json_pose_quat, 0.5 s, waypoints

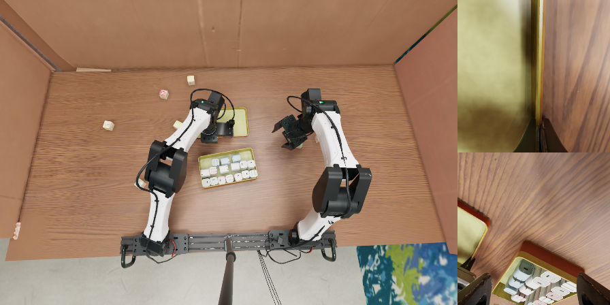R 365 -202 121, 4 42 -91, -81 -52 -28, 61. L 416 64 16, 0 0 -100, -100 -2 0, 2. Camera 65 1 932, 29 -1 -96, -4 -100 0
{"right": {"position": [0.365, -0.202, 0.121], "rotation": [0.201, -0.867, 0.449, 0.081], "gripper": 0.061}, "left": {"position": [0.416, 0.064, 0.016], "rotation": [0.000, 0.715, -0.699, -0.003], "gripper": 0.002}}

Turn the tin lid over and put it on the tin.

{"right": {"gripper": 0.062}, "left": {"position": [0.413, 0.061, 0.087], "rotation": [-0.075, 0.696, -0.706, 0.111], "gripper": 0.000}}
